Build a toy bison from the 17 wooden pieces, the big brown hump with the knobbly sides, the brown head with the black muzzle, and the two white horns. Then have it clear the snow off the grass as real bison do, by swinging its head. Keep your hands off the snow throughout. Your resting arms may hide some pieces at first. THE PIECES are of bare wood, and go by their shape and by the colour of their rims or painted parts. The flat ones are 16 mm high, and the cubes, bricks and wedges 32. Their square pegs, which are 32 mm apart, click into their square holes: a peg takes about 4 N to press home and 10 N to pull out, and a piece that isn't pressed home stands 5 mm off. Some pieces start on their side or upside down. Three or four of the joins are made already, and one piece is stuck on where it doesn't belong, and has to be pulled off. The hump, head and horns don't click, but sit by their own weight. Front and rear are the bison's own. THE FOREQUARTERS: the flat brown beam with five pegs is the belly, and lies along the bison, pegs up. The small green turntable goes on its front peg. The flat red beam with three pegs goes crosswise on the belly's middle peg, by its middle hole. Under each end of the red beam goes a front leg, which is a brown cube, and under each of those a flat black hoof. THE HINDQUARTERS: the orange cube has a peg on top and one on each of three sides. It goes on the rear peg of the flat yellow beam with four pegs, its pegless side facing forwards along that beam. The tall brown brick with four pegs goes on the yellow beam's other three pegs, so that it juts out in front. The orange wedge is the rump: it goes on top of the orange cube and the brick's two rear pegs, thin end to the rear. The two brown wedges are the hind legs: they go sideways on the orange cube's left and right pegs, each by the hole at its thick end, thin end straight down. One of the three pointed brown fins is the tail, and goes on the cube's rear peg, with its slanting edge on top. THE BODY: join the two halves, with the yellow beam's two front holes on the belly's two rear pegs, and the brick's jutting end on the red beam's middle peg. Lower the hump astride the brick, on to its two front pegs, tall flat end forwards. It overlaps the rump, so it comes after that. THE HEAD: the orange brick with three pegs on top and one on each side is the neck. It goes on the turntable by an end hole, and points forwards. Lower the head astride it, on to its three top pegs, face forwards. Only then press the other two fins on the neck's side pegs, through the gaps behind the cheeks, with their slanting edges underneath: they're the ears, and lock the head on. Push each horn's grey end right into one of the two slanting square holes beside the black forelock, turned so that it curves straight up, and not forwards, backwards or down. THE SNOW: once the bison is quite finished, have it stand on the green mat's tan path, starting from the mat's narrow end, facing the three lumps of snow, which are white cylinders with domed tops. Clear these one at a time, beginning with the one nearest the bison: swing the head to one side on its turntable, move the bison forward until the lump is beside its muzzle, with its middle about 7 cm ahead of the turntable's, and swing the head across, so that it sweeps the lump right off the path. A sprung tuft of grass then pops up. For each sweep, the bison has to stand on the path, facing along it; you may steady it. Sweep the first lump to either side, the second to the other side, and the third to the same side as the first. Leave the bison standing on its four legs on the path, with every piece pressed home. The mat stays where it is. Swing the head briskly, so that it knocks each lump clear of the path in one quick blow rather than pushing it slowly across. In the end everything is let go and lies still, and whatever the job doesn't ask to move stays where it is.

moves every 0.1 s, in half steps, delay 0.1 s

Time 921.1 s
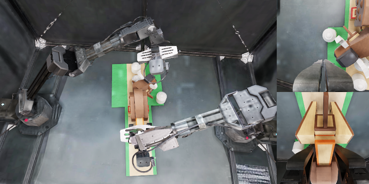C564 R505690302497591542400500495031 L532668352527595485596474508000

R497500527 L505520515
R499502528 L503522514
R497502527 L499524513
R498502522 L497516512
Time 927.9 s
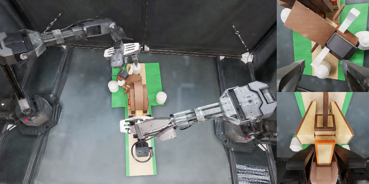C564 R505690310498591542400500496031 L497681366528595484596473507062

L502466501
L503472499
L504476500
L503478502
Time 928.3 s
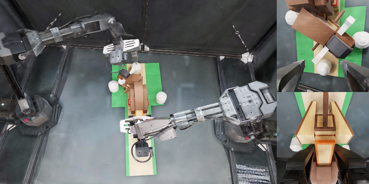C564 R505690310498591542400500496031 L497675366528595484596473507062

L502478501
L502478501
L502482501
L503490502
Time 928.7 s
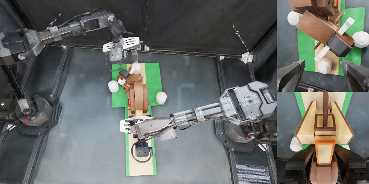C564 R505690310498591542400500496031 L497672366528595484596473507062

L503494502
L503494502
L502496501
L502496501
L502496501
L502496501
L502496501
L502496501
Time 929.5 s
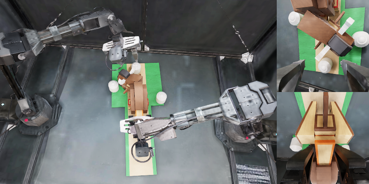C564 R505690310498591542400500496031 L497671366528595484596473507062

L502496501
hold
hold
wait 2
R501500503 L499486502502500501487
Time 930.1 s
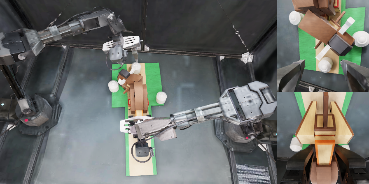C564 R505690310498591542400500496031 L497671366528595484596472508062

R500500507 L496472502502500501487
R499500513 L485470505502500501474
R500500519 L479472508502500501480
R500500526 L471478513502500501474
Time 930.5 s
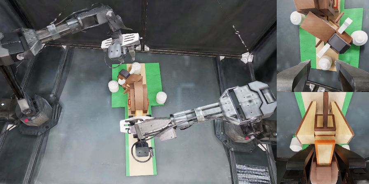C564 R505690310498591542400500496031 L496667367528595485596473507037

R498500534 L464486520502500501483
R495502542 L460494522502498501482
R495500549 L457504520501498503490
R497502554 L458514518501500503492
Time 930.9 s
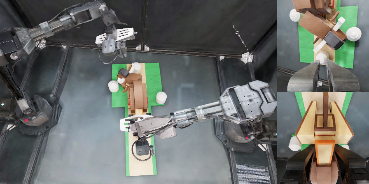C564 R504690311497591542400500494031 L491663369529595487596472508005

R497500557 L458516518
R496502559 L458524518500500504500
R499502558 L459526517
R498500556 L463532514500498504500
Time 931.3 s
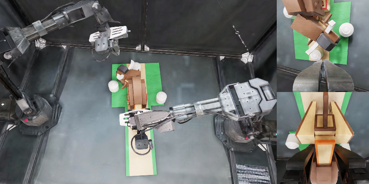C564 R503690317497591542400499494031 L484664372528595487596473508000

R499502554 L468534513
R499502544 L476532508
R500502542 L483530504
R498502541 L488530504
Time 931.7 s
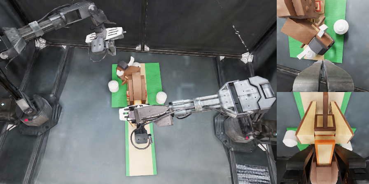C564 R503690321497591541400499494031 L480667374528595488596473509000

R499502547 L489532503
R498502548 L491530504
R498502548 L490528501
R499502547 L493524500
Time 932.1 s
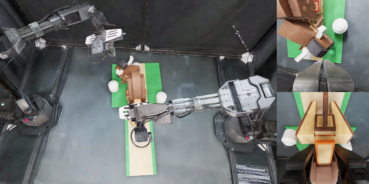C564 R503690322497591541400499493031 L480669374528595489596473509000

R500502545 L493518500
R501502540 L493516500
R500502538 L493514500
R500502538 L493516500
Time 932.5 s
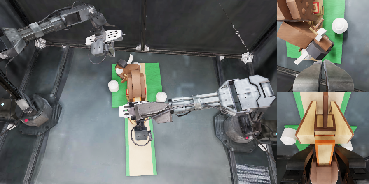C564 R503690324496591541400499493031 L480670375528595489596473509000

R500502538 L493514500
R501502536 L493514500
R501502536 L493514500
R501502536 L493514500
R501502536 L493514500
R501502536 L496512500
R501502536 L498510499
R501502536 L498508499
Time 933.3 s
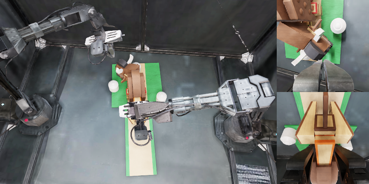C564 R503690324496591541400499493031 L479671375527596488596474509000

R501502536 L500506500
R501502536 L500506500
R501502536 L500506500
R501502536 L500506500
R501502536 L500506500
R501502536 L500506500
R501502536 L500506500
R499502535 L502506501
R499502535 L500504500
R499502535
R499502535 L500504500
R500502533
R501502524
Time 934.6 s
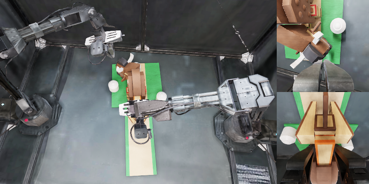C564 R503690327497591541400499494031 L479672375527596488596474508000

R499500509
hold
hold
hold
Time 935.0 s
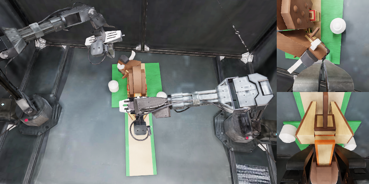C564 R503690329498591542400499496031 L479672375527596488596474509000

hold
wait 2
R501502498 L507526497
R503502499 L514552497503502499500
L510572495
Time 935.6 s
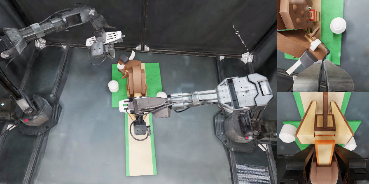C564 R503690329498591542400499496031 L479674375527596488596474509000

L505576492
L505550489
L503522488
L511512516497504501540
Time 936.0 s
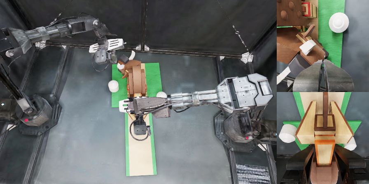C564 R503690329498591542400499496031 L480685376527596489596474509000

L520514543497504501540
L536510563500500500540
L545508568501498498532
L557506559501500498518
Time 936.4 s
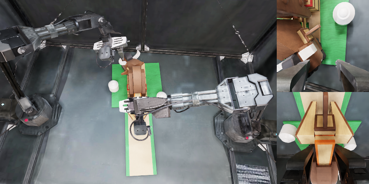C564 R503690329498591542400499496031 L484688383526596487596475508050

L565504550501502498507
L570482532
L574464513
L578450504
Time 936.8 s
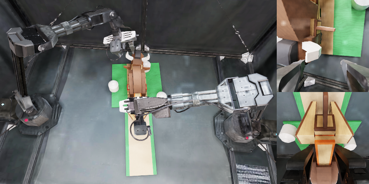C564 R503690329498591542400499496031 L494688392526596487596475508062

L565458491
L563484478
L567512469
L565512456
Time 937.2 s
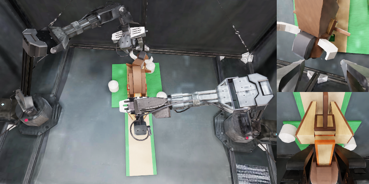C564 R503690329498591542400499496031 L504685393526596487596475509062

L562500449
L543470461
L525452475
L513444487
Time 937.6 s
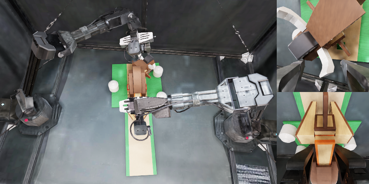C564 R503690329498591542400499496031 L511687388526596487597475508062

L508450491
L508458491
L508462491
L508466491
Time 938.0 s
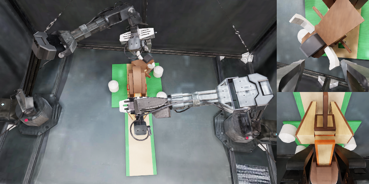C564 R503690329498591542400499496031 L512680388526596487596475508062

L508466491
L506468490
L506470490
L508472491
